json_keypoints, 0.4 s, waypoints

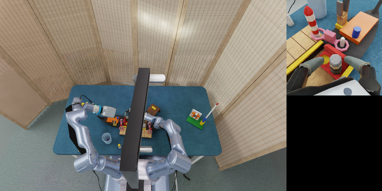R 430 100 65, -49 65 -58, 81 58 -3, 37, tips 3 70 132, 5 129 139, -7 87 84, -25 86 81, -44 91 80. L 415 236 139, 22 15 -96, -8 -98 -17, 17, tips -1 73 134, 1 115 142, 11 83 87, 29 83 82, 48 89 80. Camera -164 -31 1333, 55 0 -83, 2 -100 2
{"right": {"points": [488.2, 21.9, 134.3, 406.6, 83.7, 65.5, 452.9, 116.6, 63.6], "thumb": [3.1, 69.7, 132.1], "index": [5.0, 129.0, 139.3], "middle": [-6.9, 86.8, 83.7], "ring": [-25.1, 86.3, 80.8], "little": [-44.3, 90.8, 80.2]}, "left": {"points": [388.6, 218.0, 254.3, 413.2, 218.3, 135.4, 416.2, 254.3, 141.8], "thumb": [-0.7, 72.8, 134.5], "index": [1.1, 114.8, 141.5], "middle": [11.1, 82.8, 86.9], "ring": [29.0, 83.5, 82.3], "little": [47.8, 89.5, 80.0]}}

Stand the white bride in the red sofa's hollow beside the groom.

{"right": {"points": [494.4, 18.4, 152.7, 410.4, 79.0, 84.4, 461.9, 115.6, 82.8], "index": [5.0, 128.9, 139.3]}, "left": {"points": [359.3, 215.0, 253.2, 383.5, 208.9, 133.6, 387.9, 253.8, 141.0], "thumb": [-0.7, 71.6, 134.9], "index": [1.1, 115.3, 141.7]}}
